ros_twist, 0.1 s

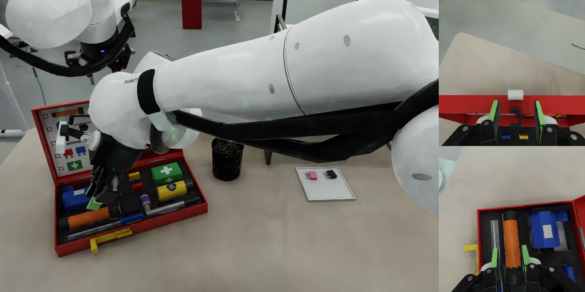R 372 272 80, -20 52 -83, 93 36 0, 35. L 586 273 260, 49 19 -85, 36 -93 0, 44. Camera -83 26 582, 79 -4 -61, -2 -100 3

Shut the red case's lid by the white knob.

right_twist: {linear: {x: 0.002, y: -0.107, z: 0.016}, angular: {x: 0.00, y: 0.00, z: 0.00}}
right_gripper: {position: 0.035}
left_twist: {linear: {x: 0.000, y: 0.000, z: 0.000}, angular: {x: 0.00, y: 0.00, z: 0.00}}
left_gripper: {position: 0.044}
